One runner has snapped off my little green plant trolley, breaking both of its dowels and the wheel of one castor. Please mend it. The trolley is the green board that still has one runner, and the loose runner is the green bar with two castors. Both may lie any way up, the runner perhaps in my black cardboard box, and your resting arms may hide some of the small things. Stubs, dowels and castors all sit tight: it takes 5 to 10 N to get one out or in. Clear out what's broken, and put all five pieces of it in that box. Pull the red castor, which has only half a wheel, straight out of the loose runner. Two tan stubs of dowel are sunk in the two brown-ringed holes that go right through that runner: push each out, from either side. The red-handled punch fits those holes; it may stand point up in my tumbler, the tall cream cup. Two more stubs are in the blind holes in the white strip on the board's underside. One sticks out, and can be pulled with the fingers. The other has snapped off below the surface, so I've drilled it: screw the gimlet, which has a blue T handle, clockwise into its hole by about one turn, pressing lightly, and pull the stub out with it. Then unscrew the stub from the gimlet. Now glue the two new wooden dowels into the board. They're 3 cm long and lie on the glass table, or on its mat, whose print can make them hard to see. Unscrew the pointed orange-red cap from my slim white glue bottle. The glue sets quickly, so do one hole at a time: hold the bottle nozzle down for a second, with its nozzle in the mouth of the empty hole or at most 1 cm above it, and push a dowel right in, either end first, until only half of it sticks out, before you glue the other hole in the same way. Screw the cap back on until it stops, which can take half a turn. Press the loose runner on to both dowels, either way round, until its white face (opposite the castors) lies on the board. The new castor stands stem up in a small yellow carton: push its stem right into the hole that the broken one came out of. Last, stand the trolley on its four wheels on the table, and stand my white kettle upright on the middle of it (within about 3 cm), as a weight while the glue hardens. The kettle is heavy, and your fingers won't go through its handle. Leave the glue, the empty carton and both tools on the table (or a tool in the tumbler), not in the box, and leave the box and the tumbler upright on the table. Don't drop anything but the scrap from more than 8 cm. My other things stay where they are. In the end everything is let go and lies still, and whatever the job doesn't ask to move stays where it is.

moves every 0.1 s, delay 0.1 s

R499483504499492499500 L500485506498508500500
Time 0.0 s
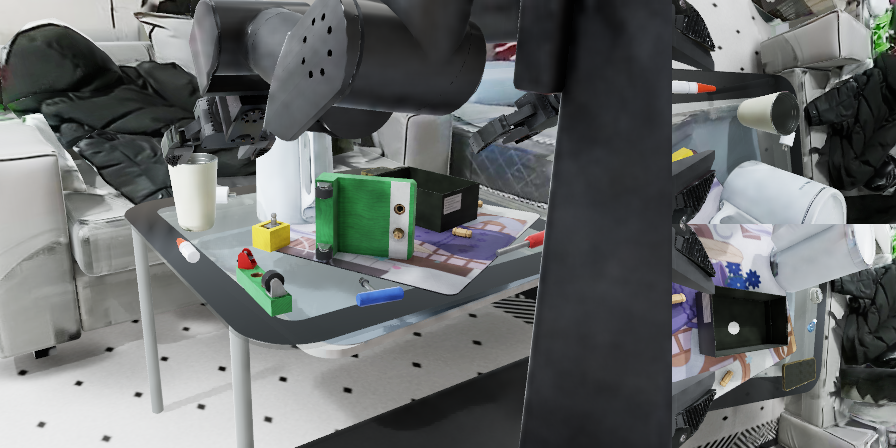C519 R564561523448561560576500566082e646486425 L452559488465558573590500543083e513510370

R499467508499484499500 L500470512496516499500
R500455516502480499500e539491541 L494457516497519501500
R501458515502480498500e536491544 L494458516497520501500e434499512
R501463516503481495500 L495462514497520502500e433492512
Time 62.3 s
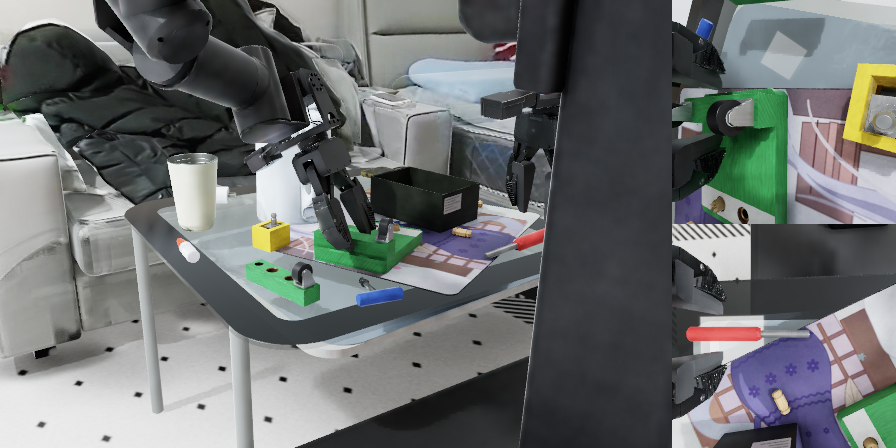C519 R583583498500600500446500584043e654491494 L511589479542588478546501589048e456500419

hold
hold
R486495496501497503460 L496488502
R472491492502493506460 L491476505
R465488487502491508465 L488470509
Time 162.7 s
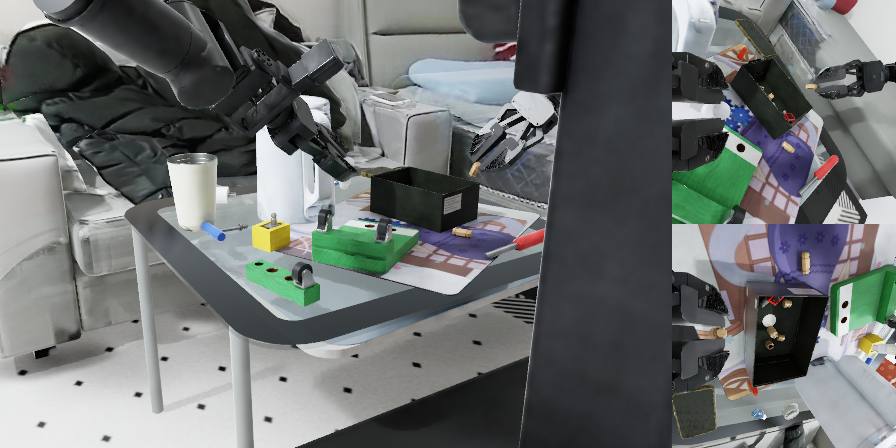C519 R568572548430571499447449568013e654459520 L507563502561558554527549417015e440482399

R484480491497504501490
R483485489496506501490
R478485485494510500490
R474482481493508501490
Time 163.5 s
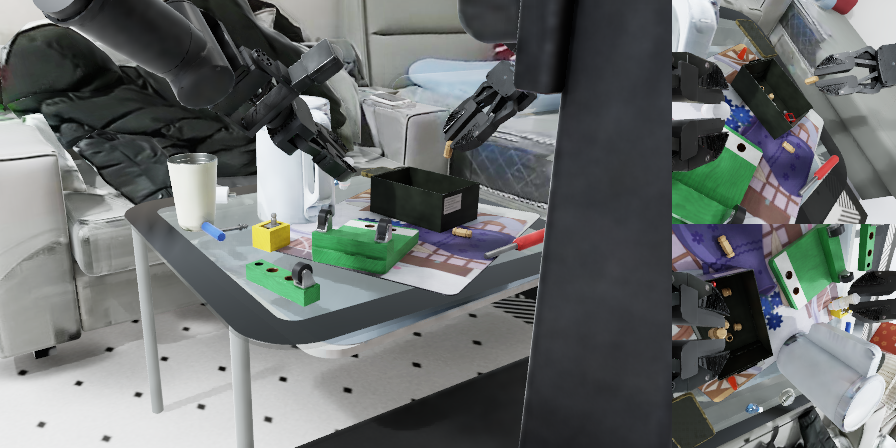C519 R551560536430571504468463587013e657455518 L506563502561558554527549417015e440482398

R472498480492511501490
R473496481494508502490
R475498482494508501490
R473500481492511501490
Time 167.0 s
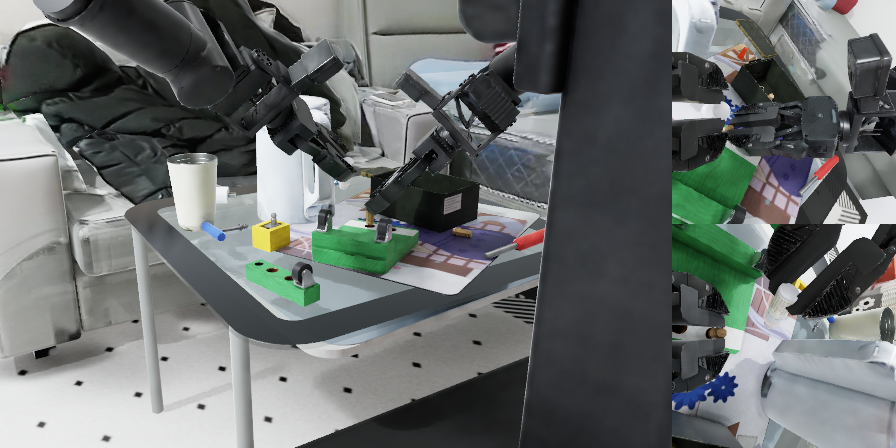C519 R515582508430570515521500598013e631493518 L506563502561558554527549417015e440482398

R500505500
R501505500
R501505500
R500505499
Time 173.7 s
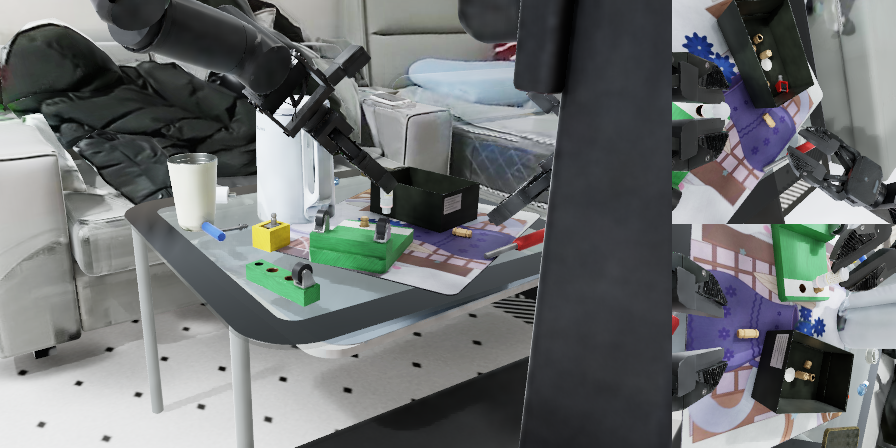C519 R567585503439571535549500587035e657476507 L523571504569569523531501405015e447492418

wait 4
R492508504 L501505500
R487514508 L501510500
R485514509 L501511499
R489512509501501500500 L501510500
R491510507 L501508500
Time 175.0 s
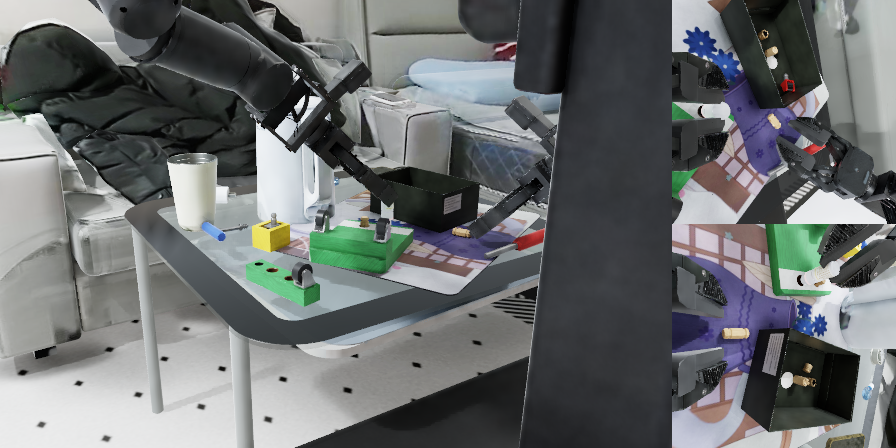C519 R560592507439571535550501586035e653483507 L524577505569568523531501405015e449494419

R495506504
R495506504
R496505503
R497503502
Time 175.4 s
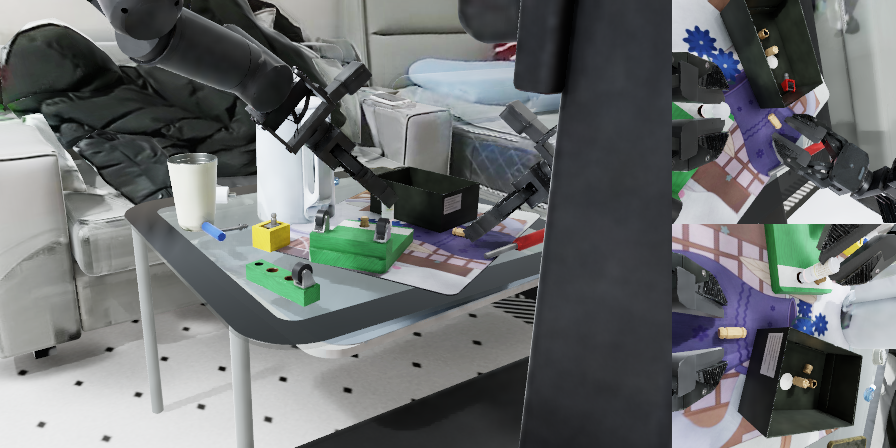C519 R559594508439571535550500586035e652485507 L524578505569568523531501405015e450494419

R498501501
hold
hold
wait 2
R499500500501500500464
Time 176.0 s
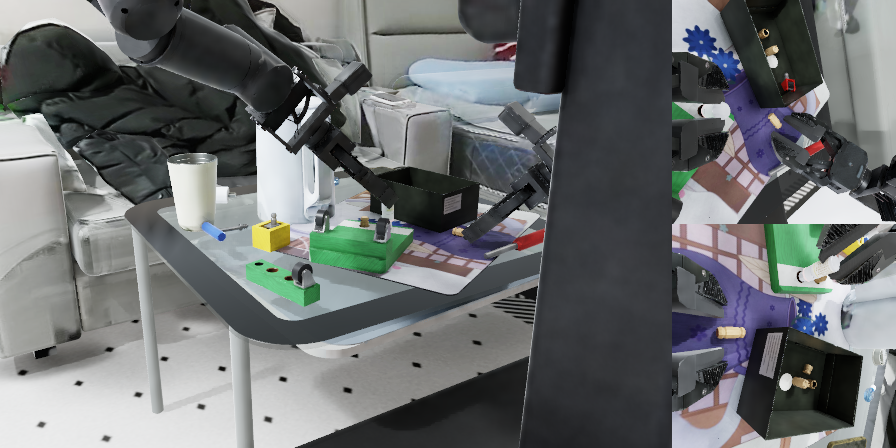C519 R558594509439571535550500587035e651485507 L524578505569568523531501405015e450494419

R500500500501500500464
R501501500500500499474
R501501500500500499487
R501501500500500500487
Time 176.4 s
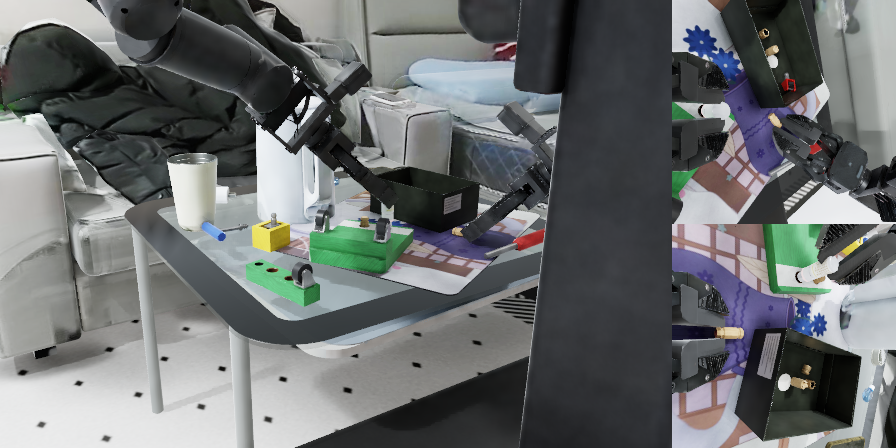C519 R558594509439571536550500587013e651486507 L524578505569568523531501405015e450494419

R502501500500500500487
hold
hold
hold
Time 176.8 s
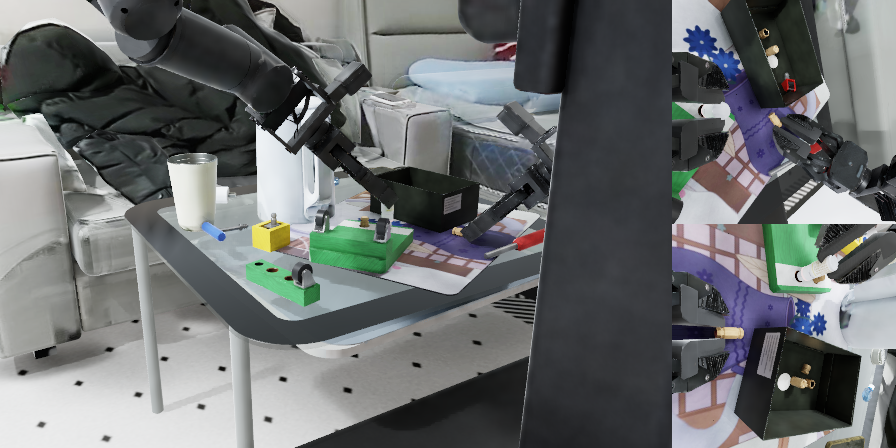C519 R558594509439570536550500586013e652485507 L524578505569568523531501405015e449494419

hold
R501481499 L497480498504500500490
R501461499 L494461497508500501490
R495467500504495498490 L488459497514500503490
R493485500509489496490 L485467496518500505490
R496495501518478490490 L489481493513500504490
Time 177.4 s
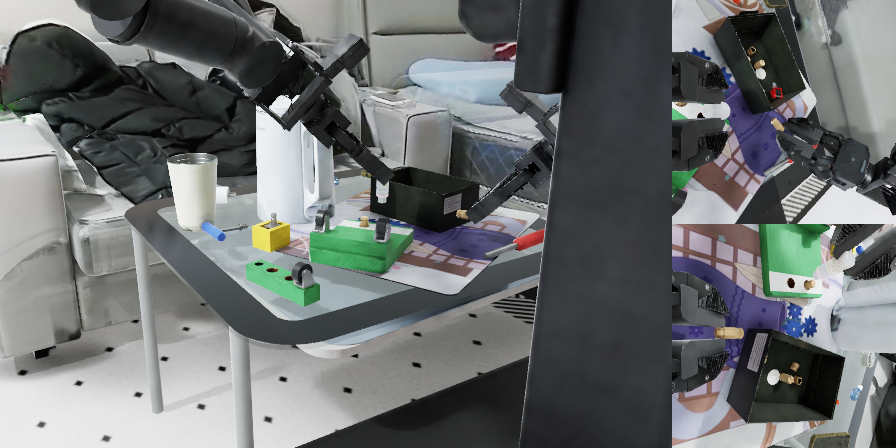C519 R559585508440571535545494589013e654479509 L520565503567567533531516406015e444489411

R498497501525470485490 L495488494508500502490
R496496502528468484490 L497490497507500501490
R495496500527468485490 L496491497507500501490
R494497497526467484490 L496491496506501501490
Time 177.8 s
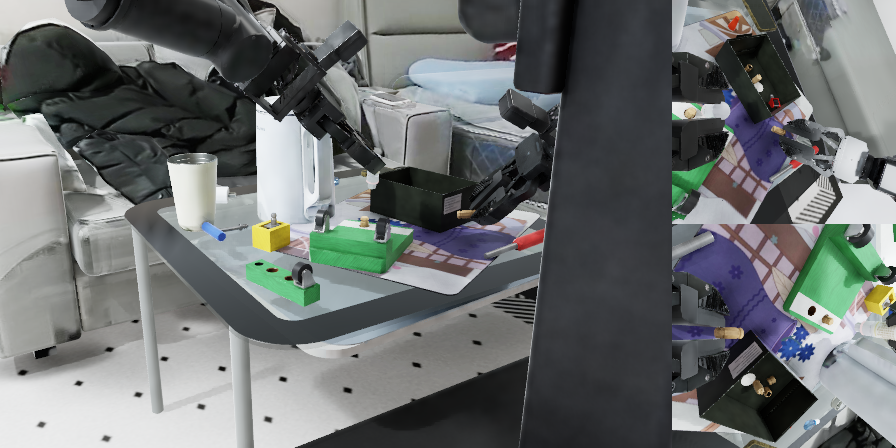C519 R559585510440571536493450586013e652479512 L517560501564564543530531410015e441484403

R495497497527467484490e493510500 L496491496506501501490
R495497496527468484490e492511500 L497493498505500501490
R499500493526469483490 L498496498503500501490
R499500493526468483490 L499496498503500501490
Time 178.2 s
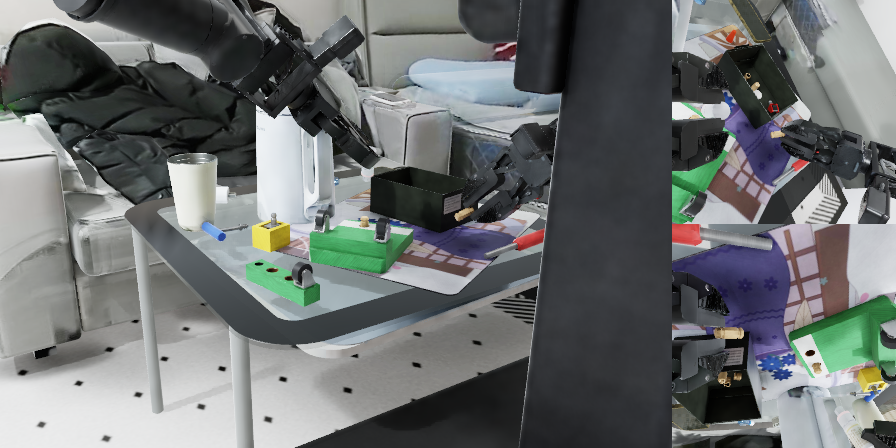C519 R558584510439570537450430551013e649482513 L515558500563562547529537412015e440482400

R501501496526467483490 L499495499503500501490
R503503496526467482490 L500495498503500500490
R504504498527467481490 L499495499503500500490
R497491498519478487490e488496513 L499497499
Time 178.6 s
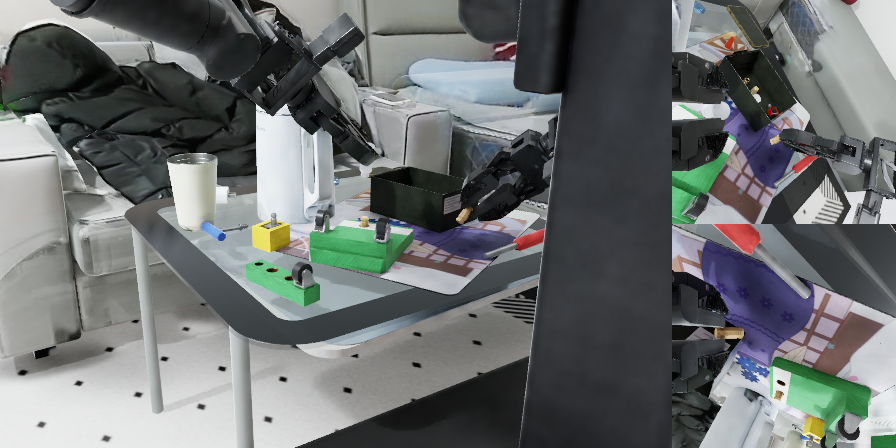C519 R557583508439570536423437492013e641484519 L515556500562561549528541413015e440481398

R491477500510489493490e499490508 L499497499502500501490
R485469500506495496490 L500496499
R476471499509493495490 L499496499502500500490
R471476496511490492490 L499496499503500500490
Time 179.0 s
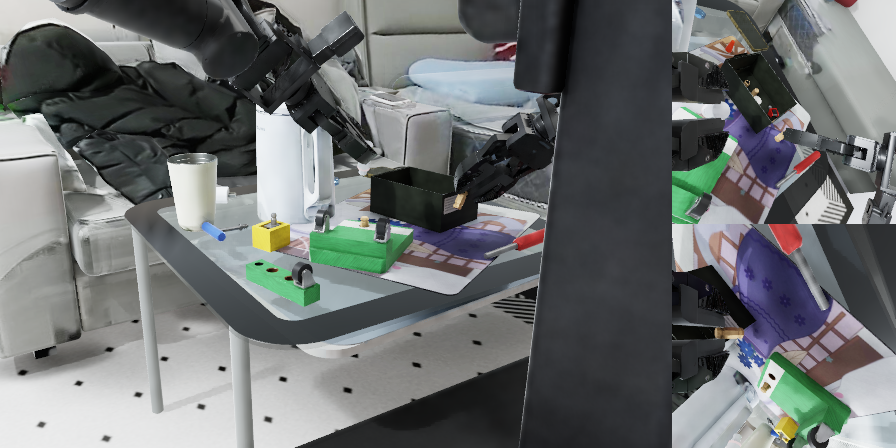C519 R554575508441571538419450468013e636482524 L514555499562560551528543414015e439480397

R466484495511488492490 L498496499503500501490
R465489497512489492490 L499496499503500501490
R465493498512489492490e473507508 L499495499503500501490
R465496498512488492490e472507507 L499496498503500501490
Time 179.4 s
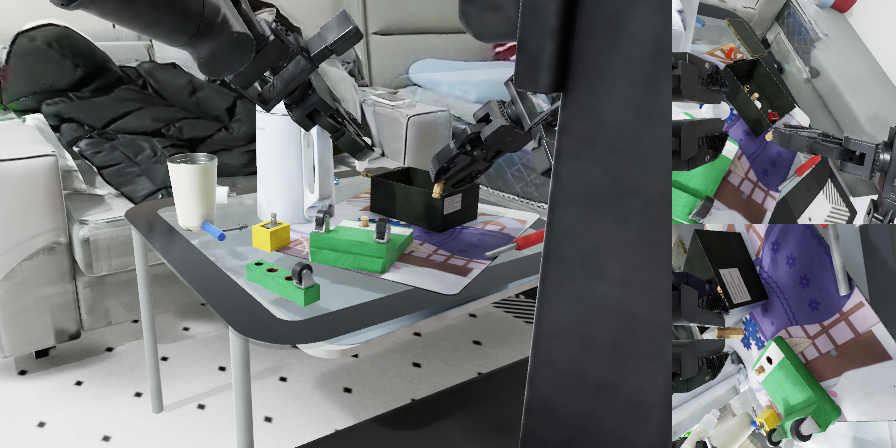C519 R543570506445572541420468449014e626483528 L513553499561559553527547416015e439479395

R466498499512489492490 L500497499
R465499499512489492490
R469505500511490492490
R473509500510491493490
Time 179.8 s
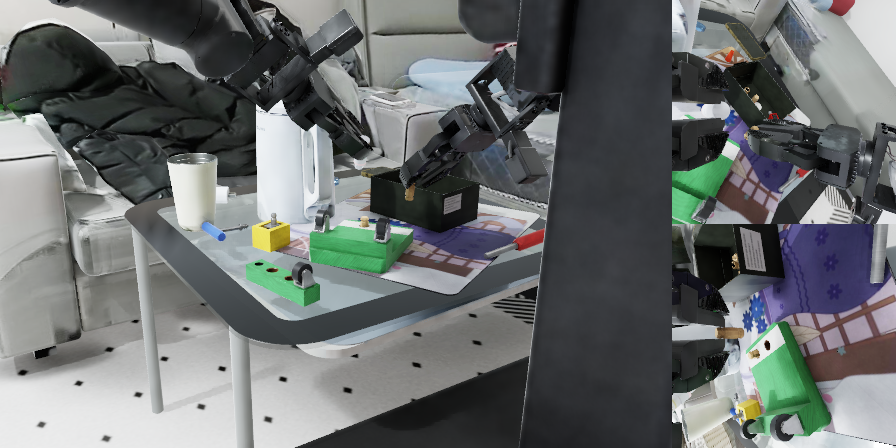C519 R530571505447572545427488433014e613486530 L513553499560558554527549417015e439478394

R479510500508493495490
R487504501505496498490
R494506502
R496509501501499499490
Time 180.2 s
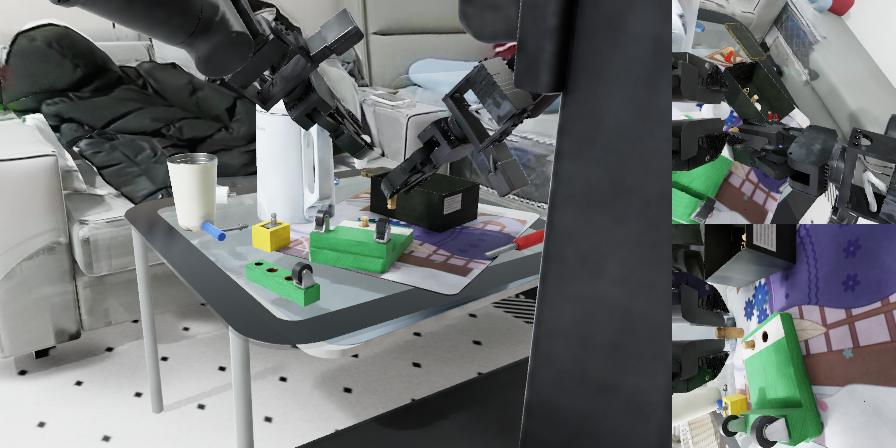C519 R524575505448571547432498427014e604488530 L513553499560558554527549417015e439478394

R497510499
R496507499
R497507499
R497506499
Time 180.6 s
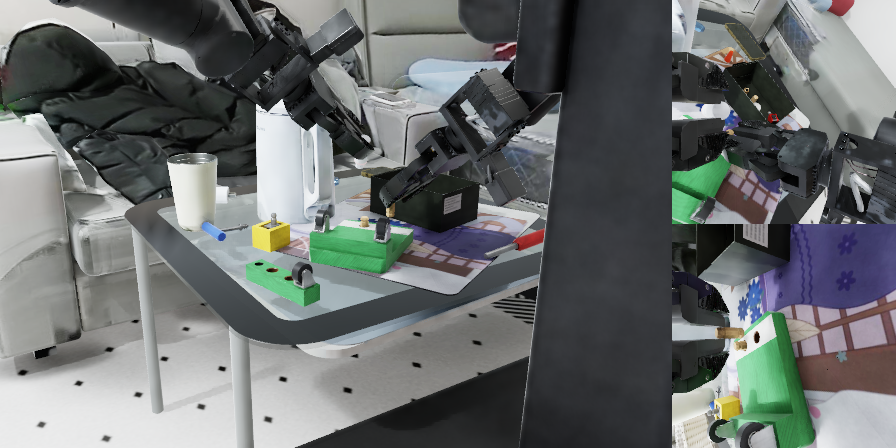C519 R524579505448571547432500427014e603490529 L513553499560558554527549417015e439478394

R497507499501499500490
R497506499
R497503500e503503497
R497500500
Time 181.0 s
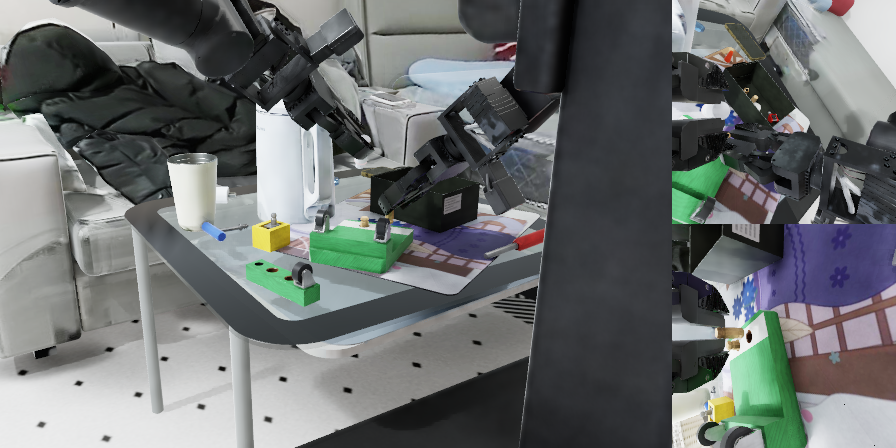C519 R523581504448571548432500426014e602491528 L513553499560558554527549417015e439478394

hold
hold
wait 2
R499502499
R498505498
